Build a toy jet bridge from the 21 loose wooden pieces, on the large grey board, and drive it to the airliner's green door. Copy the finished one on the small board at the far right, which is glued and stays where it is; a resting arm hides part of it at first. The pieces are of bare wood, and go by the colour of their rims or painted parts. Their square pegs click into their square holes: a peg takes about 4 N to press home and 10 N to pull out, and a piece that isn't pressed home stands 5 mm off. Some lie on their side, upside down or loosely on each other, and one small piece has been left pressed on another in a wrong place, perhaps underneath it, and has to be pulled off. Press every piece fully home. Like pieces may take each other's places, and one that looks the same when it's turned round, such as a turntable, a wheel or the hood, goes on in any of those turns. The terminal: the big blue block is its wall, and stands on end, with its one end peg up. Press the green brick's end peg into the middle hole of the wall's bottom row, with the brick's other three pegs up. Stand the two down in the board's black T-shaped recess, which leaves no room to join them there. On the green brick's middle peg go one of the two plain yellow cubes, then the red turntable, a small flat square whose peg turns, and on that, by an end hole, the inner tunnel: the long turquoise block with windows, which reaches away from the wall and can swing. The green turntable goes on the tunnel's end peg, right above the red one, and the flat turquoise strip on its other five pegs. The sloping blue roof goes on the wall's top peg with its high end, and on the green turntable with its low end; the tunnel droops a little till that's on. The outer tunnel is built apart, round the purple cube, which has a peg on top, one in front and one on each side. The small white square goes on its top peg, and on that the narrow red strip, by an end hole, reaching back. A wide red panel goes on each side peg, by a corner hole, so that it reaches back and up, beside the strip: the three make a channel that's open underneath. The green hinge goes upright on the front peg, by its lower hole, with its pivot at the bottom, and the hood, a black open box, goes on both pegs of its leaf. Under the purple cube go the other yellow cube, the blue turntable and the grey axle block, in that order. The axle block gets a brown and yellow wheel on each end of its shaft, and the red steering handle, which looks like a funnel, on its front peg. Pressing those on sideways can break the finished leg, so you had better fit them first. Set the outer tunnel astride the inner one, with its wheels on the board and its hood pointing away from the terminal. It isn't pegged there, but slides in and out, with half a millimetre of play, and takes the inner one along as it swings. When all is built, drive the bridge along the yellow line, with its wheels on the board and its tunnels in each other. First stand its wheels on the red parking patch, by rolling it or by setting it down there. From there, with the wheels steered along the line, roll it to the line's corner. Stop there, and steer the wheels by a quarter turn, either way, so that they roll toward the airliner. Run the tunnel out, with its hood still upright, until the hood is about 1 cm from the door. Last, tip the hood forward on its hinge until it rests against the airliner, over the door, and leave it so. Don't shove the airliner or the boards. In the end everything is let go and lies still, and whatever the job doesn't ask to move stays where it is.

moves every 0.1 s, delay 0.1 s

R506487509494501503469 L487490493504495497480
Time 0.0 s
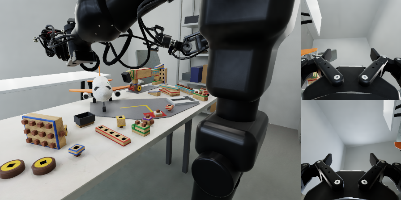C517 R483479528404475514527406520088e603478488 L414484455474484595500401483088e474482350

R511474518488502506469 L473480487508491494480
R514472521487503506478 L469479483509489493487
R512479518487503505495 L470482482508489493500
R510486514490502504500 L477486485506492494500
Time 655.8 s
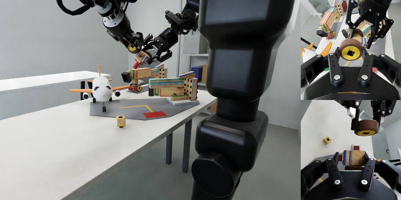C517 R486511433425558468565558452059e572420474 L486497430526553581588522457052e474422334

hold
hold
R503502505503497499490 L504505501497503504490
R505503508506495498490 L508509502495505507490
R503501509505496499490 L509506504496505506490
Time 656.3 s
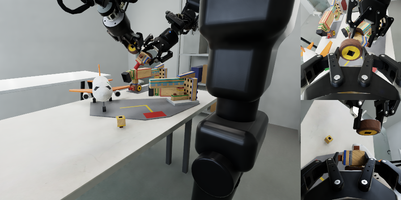C517 R487512434427560467568559457059e572420474 L487499430526557578585525454052e474421335

R500499505503498500490 L508505504497503507490
R498499503502500500490 L506505504497502509490
R498499501502500500490 L507505503497503509490
L504503502499502505490
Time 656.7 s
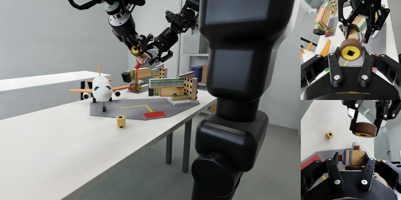C517 R487512435428562469569560460059e573419473 L490502432522562575580532450052e475419338

L503503503500501503490
L502504504499500504490
L504506505499500505490
L503503504500500503490
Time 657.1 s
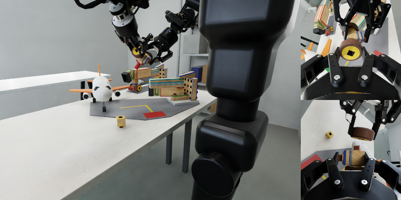C517 R487512435428562469569560461059e572418473 L490504434518564575579536450052e476418341

L503501501
hold
hold
hold
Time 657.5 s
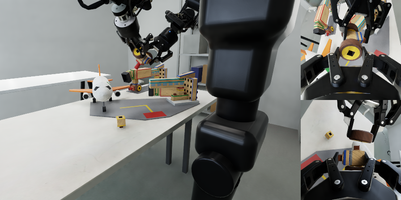C517 R487512435428562469569560461059e572418473 L491504434518564575578537450052e476418342

hold
R499499498 L501501502
R499499496 L502503503
R499499496 L502504503
R499499496 L501504503
R499498497 L499503501
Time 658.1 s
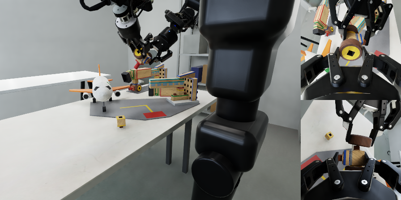C517 R487512434428562469569560460059e572418472 L491505435518564575578537449052e476418343

R500496498 L499503500
R500494497 L499504499500501500490
R500493497498498501490 L499505498501502500490
R499495497497496503490 L500504499502503498490
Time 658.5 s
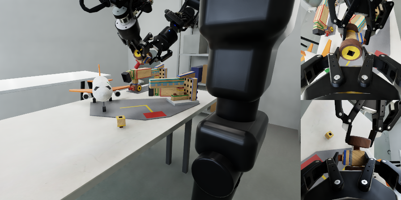C517 R487511434429563469570560461059e572418472 L491506435519563575577537448052e475419344

R497496498495495504490 L500503499503504496490
R496496497494495504490 L500502499503505496490
R497497498495494504490 L501501500504505496490
R497497497496497504490 L502501500503503497490
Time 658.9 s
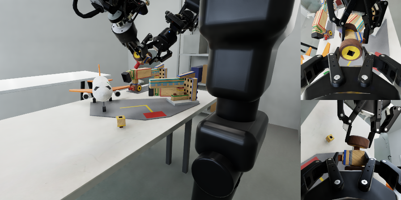C517 R487511434429558460570561463059e573421475 L491506435527559576576536446052e474422344

R497497497496500503490 L503500500502500498490
R498496496496502502490 L504500500503498499490
R498496495496503501490 L504500500503497499490
R499496494495503501490 L504500499503498498490
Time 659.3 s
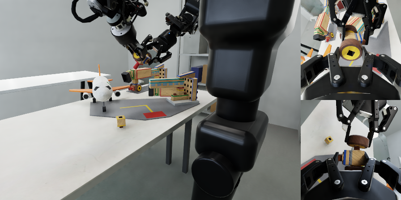C517 R486511434427556460568560459059e573423476 L491506435525556579578537449052e473424343

R499496495495502502490 L504499500504498498490
R499496494495502502490 L504499500504498498490
R499497494495502502490 L505500500504498499490
R500497494496501501490 L504499500
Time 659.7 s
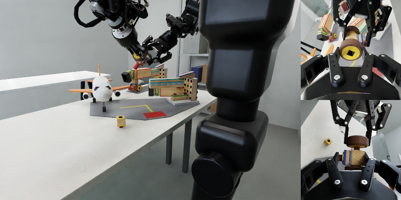C517 R486511434425553461566559452059e573424477 L490506436522551583580539455052e472425341

R500497494 L504498500e498505495
R500496494 L503498501e498504495
R500496494 L503498501
R499496494 L503498501
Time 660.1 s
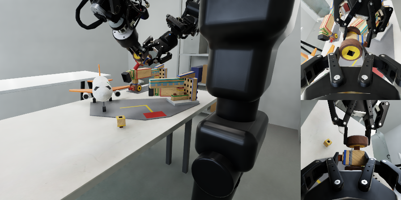C517 R486511434424553461565558452059e573425477 L491506435522551583580539455052e471426340

R499496494 L503498501
R500496494 L503498501
R500496494 L503498501
R499496494 L503498501
R499496494 L503498501
R500496494 L503498501
R500496494 L503498501
R499496494 L503498501
R499496494 L503498501
R500496494 L503498500
R500496494 L500498497
R500496494 L496499493500500500490
R499496496 L494496489
R500498498 L492494487
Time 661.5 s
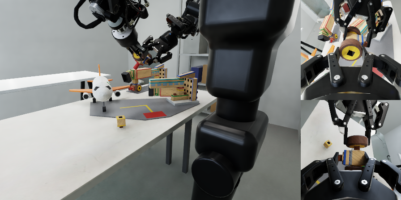C517 R486510432424551459565558452059e573425477 L490505433522551583580539455052e472425338

L490485490
R500502502 L489476495
R500501502 L491479499
R500501502 L493486499
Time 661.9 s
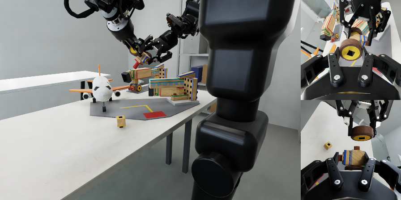C517 R486510432424551459565558452059e573425477 L487499431522551583580539454052e474423333

L496494499
L497498500
hold
hold
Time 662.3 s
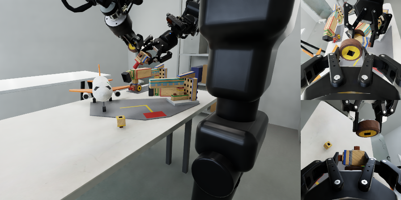C517 R486510432424551459565558452059e573426478 L486497431522551583580539455052e474423331

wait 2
R501500500495498502490
R501500499489497504490 L498500499
R502502505487498506490 L503508501502500496490
R503502507488499506490 L507514503504500492490
R502503507493500503490e514525517 L507513501502501493490
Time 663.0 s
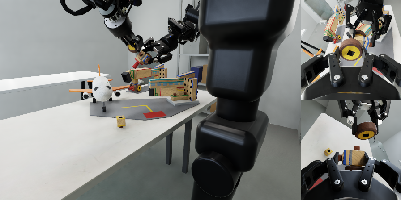C517 R487509432423538449563555446059e575433482 L487499431524547585582536456052e473424332

R501502504496501502490e515521515 L506511501502500494490
R499497502496502503490 L506510502504499494490
R499499501497501502490 L506512501503498494490e493520498
R499498500497500502490 L505510501502499495490e494519495
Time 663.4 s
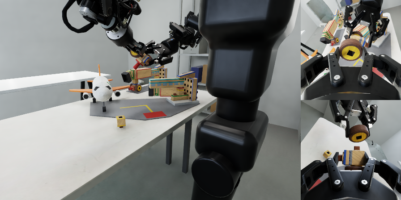C517 R487509433422533448561554442059e579440487 L489503432527541587586531459052e470430334

Re509512507 L502506500501499496490
Re511512507 L502505502501499497490
R499498502 L504504504502499497490
L505505505502499497490e496514498
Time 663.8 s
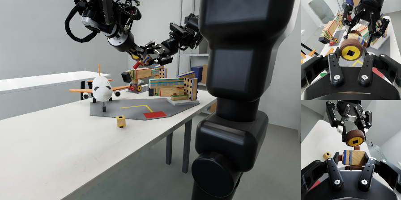C517 R487509433421532447561554442059e581442488 L490505433527539588588528461052e469435334

L504504504502499497490e497514496
L501502502
Re506506503
Re505506503
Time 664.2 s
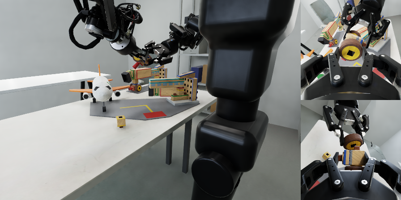C517 R487509433421532447561554442059e581442488 L491506434527537589589526462052e468438333

hold
hold
hold
R500500498 L501499501
R499500497 L502499503
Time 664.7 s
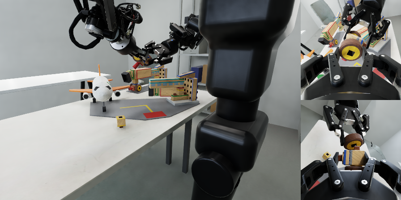C517 R487509433421532447561554442059e582443489 L490506434527536589589526462052e468438334

R499499496 L503499503
R499499495 L503500503
R499500495e502506502 L502498502e500505495
R500501495e503508502 L501497501e500505493
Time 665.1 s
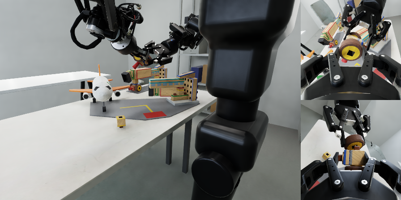C517 R486509433421532448560554442059e582444489 L491506435527537589589527462052e468438334

R501501495 L501496500
R501502495 L501496501
R501501497 L501497501
R501501497 L501497501
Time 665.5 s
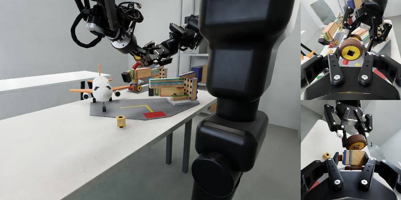C517 R486510432421532448560554441059e582445489 L491505435527537589589526462052e468439332

R501501497 L501497501
R501501497 L501497501e500503496
R501501497 L501497501e500503496
R501501497 L501498500
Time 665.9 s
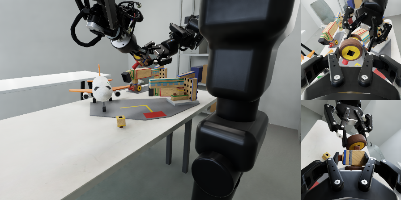C517 R486509432421531448560554441059e582445489 L491504435527537589589526462052e468439332

R501502497 L501499500
R501501498 L501499501
R501501498
R501501498
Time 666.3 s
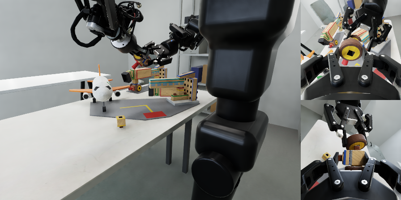C517 R486510432421531448560554441059e582446489 L491504435527537589589526462052e468439331

R501501497
R501501497
R501501497
R502501497
R502500497
R501500497
R501501498502501498490 L499500500502502500490
R500501499504503496490 L499501499503503498490
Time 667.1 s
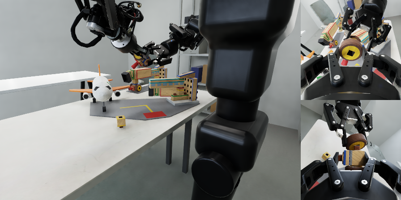C517 R486510432420534450560554441059e582444489 L491504435529535589588526461052e468440332

R500500499504503496490 L498501500501501499490
R501499499503502497490 L499500500499499501490
R501498499503502498490 L500500500497497502490
R502498498503502498490 L500499500496496503490e502498493
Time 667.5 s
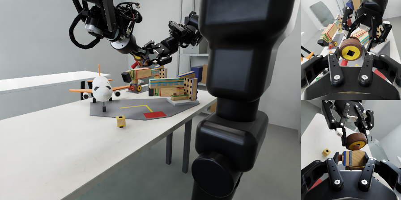C517 R486511433420540456560555441059e582441488 L491505435527538589589526462052e468440331

R502498497503503497490 L500499500496497503490e502498493
R502498497503503497490 L499499500497497502490
R502498497503502497490 L499499500497496503490
R501497496503502497490 L499499500497496503490
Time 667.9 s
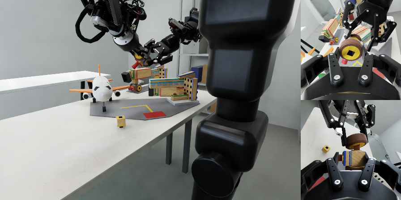C517 R486511433420545461560554441059e582438488 L492505435521543588589528465052e469439330

R501497496503502497490 L498499500497497502490
R501498496502501498490 L498499500497497502490
R501498496 L498499500
R501498496 L498500500
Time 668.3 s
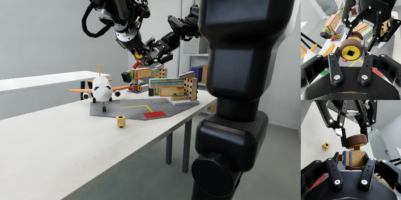C517 R486511433420549465560555441059e581436487 L492505435517547587590529467052e469437329

R501499496 L498500500
R501499496 L498500500
R501499496
R501499496
R501499496
R501499496
R501499496
R501499496
R501499496
R501499496
R501499496
R501500497503502497490 L498500500502502499490
R501501497505504494490 L498500500504504498490
R502501497505503495490 L498501500502501499490
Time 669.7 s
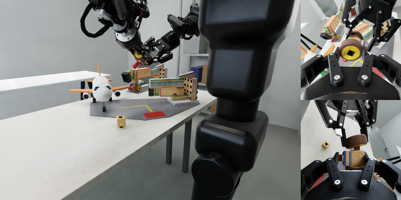C517 R486511434421553470559555441059e580434486 L491504435520544588589528465052e469437329

R503502497503501497490 L499501501499498501490
R503501497503500498490 L499500501497499501490
R502500497503499498490 L498499501497500501490
R501500497503497498490 L498499501497501502490
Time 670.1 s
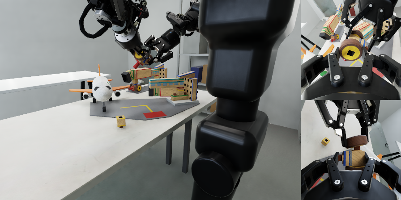C517 R486511434422557474560556443059e579432484 L491505435520546586589528465052e469437329

R501500497503496499490 L498500501497502501490
R501500498503496499490 L498500502497503501490
R501500498503496499490 L498500502497503501490
R500500498503496500490 L498499502497502501490
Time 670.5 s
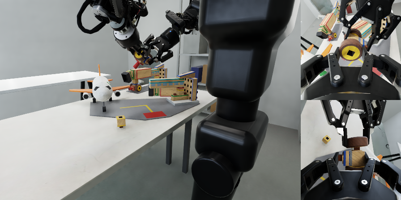C517 R487511434424559473563557448059e578430483 L492505435523550583587527460052e469436331

R500500498502497500490 L498500501497502501490
R501500498501497500490 L498500501
R500500498501497500490 L498500502499502500490
R500499498 L499501501
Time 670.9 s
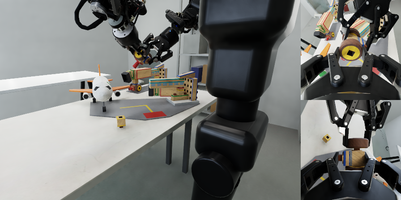C517 R486511433425560472565559452059e578429483 L492505435526553581586526456052e469435332

R500499499499500500490 L499501501
R500499498
R500499498
R500499498
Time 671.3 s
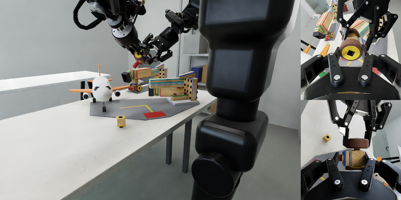C517 R486511434425560472565559452059e578429483 L492505435526553581586526456052e469435332

R500499498
R501499498
R500499498
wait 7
R499499498 L500501501
R499499497 L501501502
R499498494499498501490 L502501502501501499490
R498496491498496501490 L503500502502502499490
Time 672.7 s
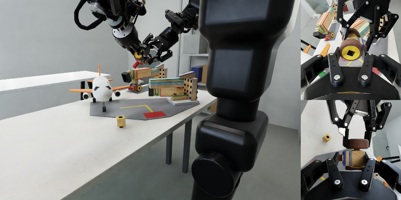C517 R486511434425560472565559451059e578429483 L492505436526552581586526456052e469435333

R498496491498498501490 L503500501501501500490
R499496493 L502499501501499501490
R500496493500500501490 L503499501499499500490
R499496493501499502490 L503499501498499498490
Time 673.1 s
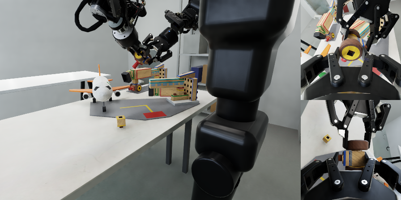C517 R486511433425560472565558451059e578429483 L492506436525552582586526457052e469436333

R498496493501498502490 L502498501498501499490
R499496493500497502490 L503498501499503499490
R499496493499497501490 L503498501501502500490
R499496493 L503498502
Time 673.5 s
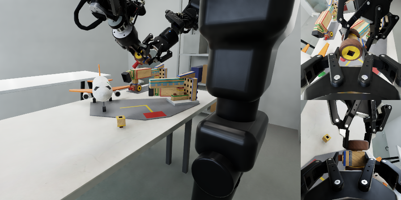C517 R486511433425560472565559452059e578429483 L492506436526553580586525456052e469435333

R500496493 L503498501
R500495493 L503498501
R499495493 L503498501
R499495493 L503498501
R499495493 L503498501
R499495493 L503498501
R499495493 L503498501
R499495493 L503498501
R499495493 L503498501
R499495493 L503498501
R499496493 L503498501
R499496493 L503498501
R499495493 L503498501
R500497496498499501490 L501498500
R500498499499500500490 L500498500501500500490
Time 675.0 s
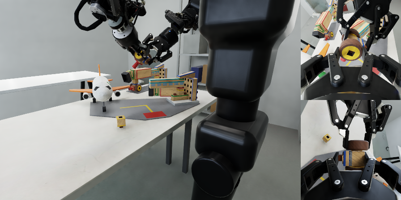C517 R486511433425560472565559452059e578429483 L492506436526553581586525456052e469435333

R500499501 L499499499
R500501504500501500490 L498500498
R500501503 L499500499
R500501503 L499500499
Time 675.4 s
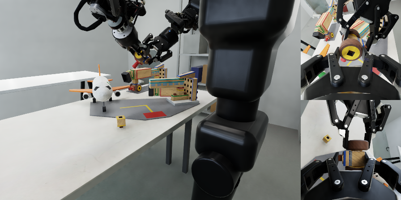C517 R486511433425559471565559451059e578429483 L492505436526552581586526456052e469435333

R500501503
R500501503
R500501503
R500501503
R500501503
R500501503
R500501503
R500501503
R500501503
R500501503
R500501502
R500501502
R500500500 L500500500
R500498497500499500490 L502500501
R500498496 L502500501
R499497494498497501490 L503500502501501500490
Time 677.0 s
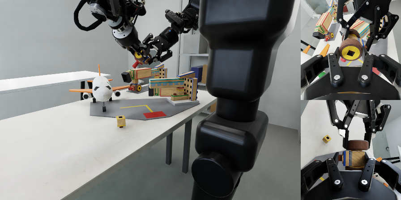C517 R486511433425559471565559452059e578429483 L492505436526552581586526456052e469436333

R498496491497496501490 L504499502503503500490
R499496492497498500490 L504499502502501501490
R500496492498501500490 L504499502501498501490
R500495492501501501490 L504499501499498499490
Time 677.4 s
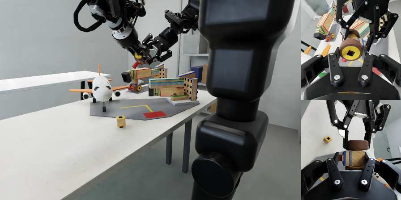C517 R486511433425560472565558450059e578429483 L492505436524551582586527457052e469435333

R499495492503499502490 L504499501496500498490
R498495492502497503490 L503499501497502498490
R498495492500495503490 L503499502499504499490
R499496492498496501490 L503500502501503500490
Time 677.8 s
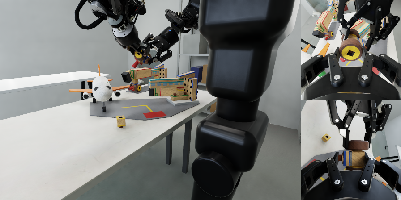C517 R486511433424559472564560453059e578429483 L492505436526554580586524455052e469435333

R500496492497498500490 L504500502503500501490
R500496492 L504500502
R500496491 L505499501
R500496491 L504499501
